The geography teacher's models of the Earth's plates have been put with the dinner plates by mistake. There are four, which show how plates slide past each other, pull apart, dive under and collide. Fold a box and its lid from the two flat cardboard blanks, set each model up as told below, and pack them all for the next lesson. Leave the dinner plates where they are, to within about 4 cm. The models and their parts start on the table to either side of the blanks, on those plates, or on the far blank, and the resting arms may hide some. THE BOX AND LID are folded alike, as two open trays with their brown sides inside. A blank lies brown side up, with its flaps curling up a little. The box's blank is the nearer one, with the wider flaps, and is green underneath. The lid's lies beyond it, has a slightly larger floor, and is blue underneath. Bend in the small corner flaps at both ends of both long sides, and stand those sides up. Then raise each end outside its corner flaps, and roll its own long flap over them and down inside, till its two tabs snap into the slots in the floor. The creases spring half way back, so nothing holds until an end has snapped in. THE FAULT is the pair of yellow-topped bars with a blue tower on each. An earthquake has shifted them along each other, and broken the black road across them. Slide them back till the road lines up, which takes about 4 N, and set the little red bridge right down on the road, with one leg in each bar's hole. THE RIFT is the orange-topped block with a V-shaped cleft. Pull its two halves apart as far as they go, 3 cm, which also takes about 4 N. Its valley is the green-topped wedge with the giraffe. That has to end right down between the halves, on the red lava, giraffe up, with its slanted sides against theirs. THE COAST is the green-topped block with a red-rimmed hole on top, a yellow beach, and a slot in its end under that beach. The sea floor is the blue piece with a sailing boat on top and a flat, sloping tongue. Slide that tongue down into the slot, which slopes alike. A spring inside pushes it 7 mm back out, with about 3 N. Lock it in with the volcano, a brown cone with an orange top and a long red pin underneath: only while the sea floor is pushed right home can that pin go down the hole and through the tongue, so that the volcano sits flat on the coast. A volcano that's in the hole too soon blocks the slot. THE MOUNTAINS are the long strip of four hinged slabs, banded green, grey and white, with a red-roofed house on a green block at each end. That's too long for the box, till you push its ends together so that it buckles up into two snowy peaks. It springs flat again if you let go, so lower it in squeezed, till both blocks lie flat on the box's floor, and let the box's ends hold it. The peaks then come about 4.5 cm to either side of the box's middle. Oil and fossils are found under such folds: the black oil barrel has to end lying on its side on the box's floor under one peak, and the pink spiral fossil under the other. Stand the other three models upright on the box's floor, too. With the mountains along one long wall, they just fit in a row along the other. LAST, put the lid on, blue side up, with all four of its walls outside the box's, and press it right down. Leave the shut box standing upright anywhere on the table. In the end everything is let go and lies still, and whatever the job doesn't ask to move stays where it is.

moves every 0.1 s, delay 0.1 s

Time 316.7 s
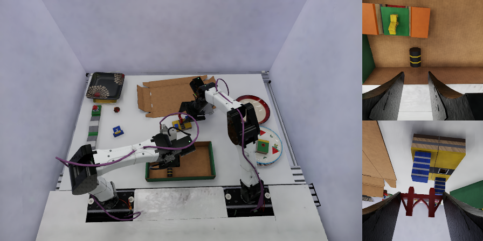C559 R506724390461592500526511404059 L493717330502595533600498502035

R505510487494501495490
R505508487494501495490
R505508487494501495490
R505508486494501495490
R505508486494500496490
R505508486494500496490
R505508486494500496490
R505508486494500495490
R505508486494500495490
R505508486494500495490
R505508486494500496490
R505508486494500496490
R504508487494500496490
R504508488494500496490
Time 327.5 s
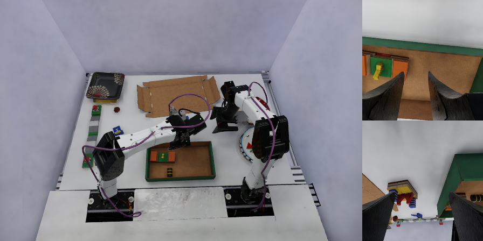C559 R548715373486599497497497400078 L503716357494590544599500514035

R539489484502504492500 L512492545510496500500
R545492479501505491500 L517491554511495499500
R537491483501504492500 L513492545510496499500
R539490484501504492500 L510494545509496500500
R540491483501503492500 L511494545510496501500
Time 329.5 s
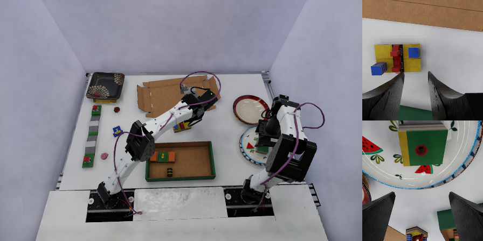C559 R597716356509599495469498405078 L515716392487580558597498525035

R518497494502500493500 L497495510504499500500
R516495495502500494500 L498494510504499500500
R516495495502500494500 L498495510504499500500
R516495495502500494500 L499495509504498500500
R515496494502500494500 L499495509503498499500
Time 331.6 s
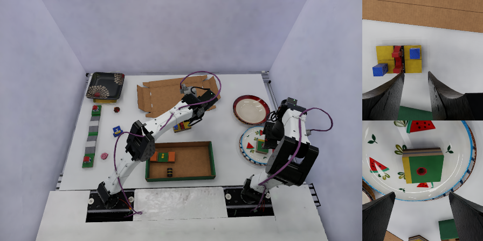C559 R603716353515599497468502405078 L515716392486580559597499524035

R501501499 L499496508503498499500
R501501499 L499496508503498499500
L499496508503499499500
L499495508503499499500
L499496508503498499500
L499496508503498499500
L499496508503498499500
L499496508503499499500
L499495508503499499500
R501508499500500494508 L498501509503499499500
R503515498501499488508 L497506510
R504520498501499485506 L496511511
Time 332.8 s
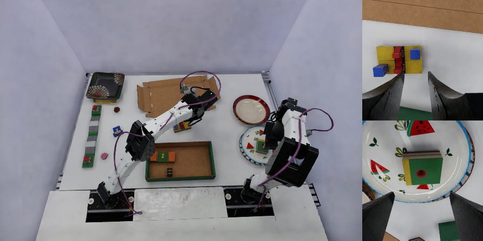C559 R604718351519598495468501405085 L515716393486579559597499525035

R506518503504499484500 L495514510
R509515509505500488500 L496510511503500499500
R510515510505501491500 L498507512504500498500
R508514511505501494500 L500505512504500497500
R506515509504501496500 L500505512504500497500
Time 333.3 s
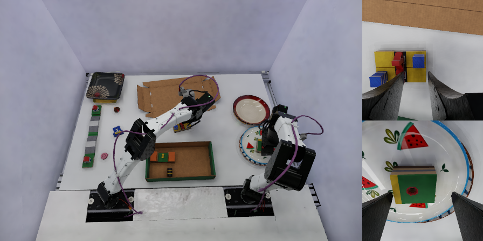C559 R605726350531595496471505405086 L513724394484580558597501525035

R505515508503501498500 L500505512504500497500
R504513508 L500505511504500497500
R504510507 L501503510503500498500
R502508505 L501502509503500498500
R501506504 L501502509503500498500
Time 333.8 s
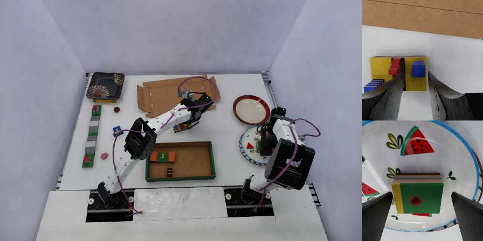C559 R606729351532595499471509405086 L512727396484579559597501525035

R501505503 L501503508503500498500
R501504502 L499506508
R500504501 L498508508
R500505501 L499506507
R500505501 L499505507
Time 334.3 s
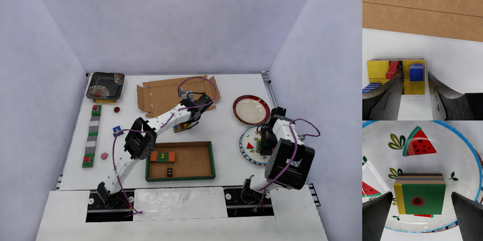C559 R606730351532595499471509405086 L512728398485579560597499525035

R500505501 L500504505
R500504501 L499505504
R500504501 L499504504
R500504501 L499505504
R500503501 L499504503
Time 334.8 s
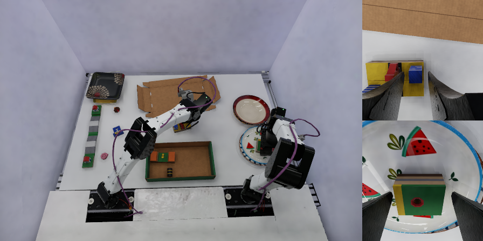C559 R606730351532595499471509405086 L512728398486578560597499525035

R500503501 L499504503
R500503501 L499504504
R500503501 L499504503
R501503500 L499504503
R501503500 L499504504
R500503500 L499504503
R500502501 L499504503
R500502501 L499504504
R500502501 L499504503
R500502501 L499504503
R500502501 L499504503
R501502501 L499504503
L499504503
L499503503
L499502503
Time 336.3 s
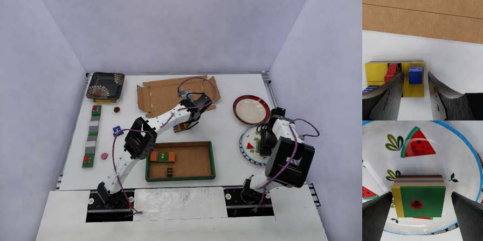C559 R606731351532595498471508405086 L512729398485578560597499525035

L499501503
L499501503
L499501502
L499500502
L499500502
R500499500500500500460 L500500502500500500465
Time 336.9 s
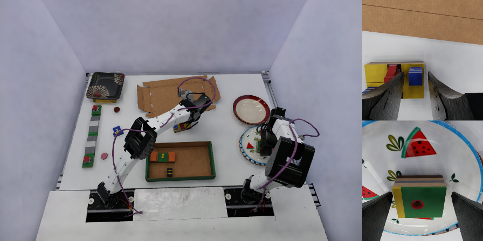C559 R606731352532595498470508405086 L512729398486578560597498525035

R500499501500500500460 L500500502500500500465
R500499501500500500460 L500500502500500500478
R500499500500500500460 L500500502500500500483
R500499500500500500460 L500500502500500500483
R500499500500500500460 L500500502500500500483
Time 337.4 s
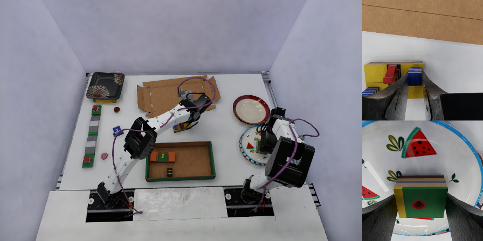C559 R606731352532595498470508405062 L512729398486578560597499525018

hold
hold
hold
hold
hold
hold
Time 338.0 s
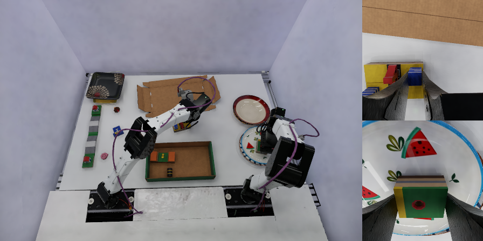C559 R606731352532595498470508405062 L512729399486578561597499525018

hold
L501476496499502500490
L501452492499503500490
L503436487498508500490
L504428481497512499490
L505442471494519500490
L504451464492524500490
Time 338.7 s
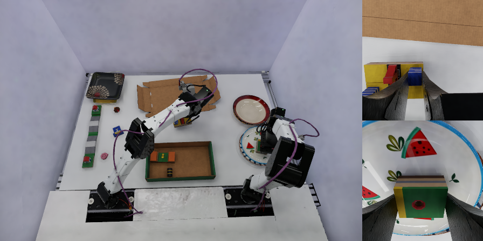C559 R606731352532595498470508405062 L513716399488579560598501519018

L509458458492530499490
L514462453492534497490
L519468451493537496490
L525472452495539494490
L527476453496539492490
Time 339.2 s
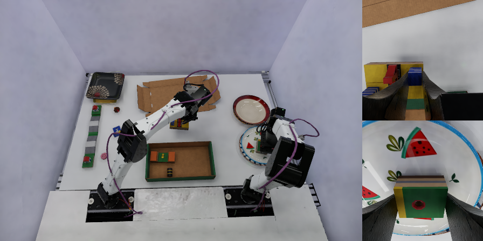C559 R606731352532595498470508405062 L515712385503587550599506484018

L528476454497540491490
L529475454499540490490
L529473454500540489490
L529473453502540488490
L529473453502541487490
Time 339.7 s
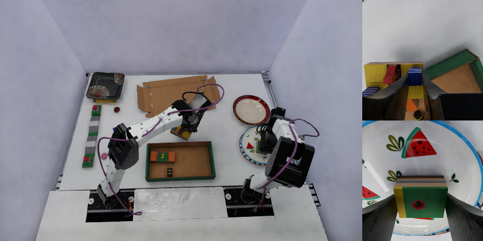C559 R606731352532595498470508405062 L521712368523590537583502444018

L529474453503541486490
L529474453503540486490
L529475452504540485490
L529475451505540484490
L529476448505540484490
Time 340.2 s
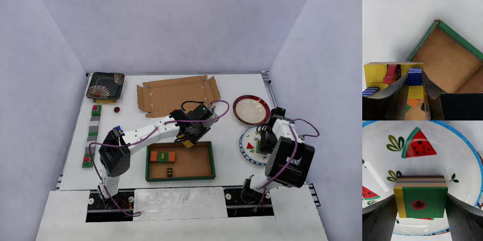C559 R606731352532595498470508405062 L526712354539589523556498417018

L529476448506540483490
L530476446506540482490
L529477445506540481490
L524475458504530483490
L520474472503521484490
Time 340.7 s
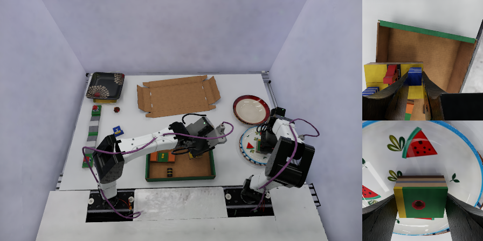C559 R606731352532595498470508405062 L532713335552585505513498401018

L515472485502512486490
L511474489502508487490
L509475489501506489490
L508475489500506489490
L508475489500505489490
